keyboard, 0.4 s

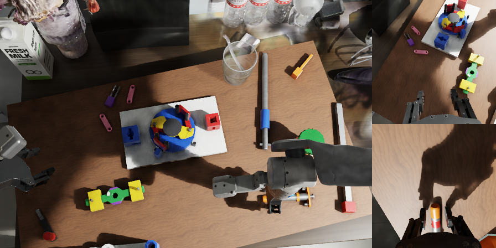R 197 963 139, 3 100 -3, -5 3 100, 33. L -296 805 189, 50 74 44, 66 1 -75, 47. Camera 1042, 0 95 32, 100 0 0

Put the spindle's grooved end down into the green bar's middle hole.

R> a1 f1 w1 x28 L> x1
